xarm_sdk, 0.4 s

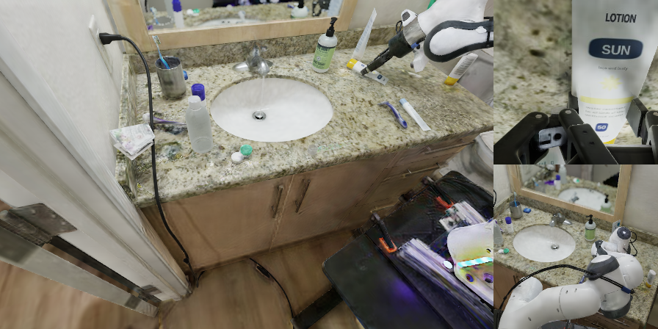R 629 -283 17, 49 16 -86, -32 95 0, 46. Camera 144 570 509, 51 -34 -79, -52 -86 3
arm.set_servo_cartesian([628.8, -282.7, 16.7, -179.9, 30.8, -161.5])
arm.set_gripper_position(443)

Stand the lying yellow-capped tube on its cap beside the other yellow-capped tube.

arm.set_servo_cartesian([615.3, -287.4, 54.2, -176.7, 27.1, -157.6])
arm.set_gripper_position(54)
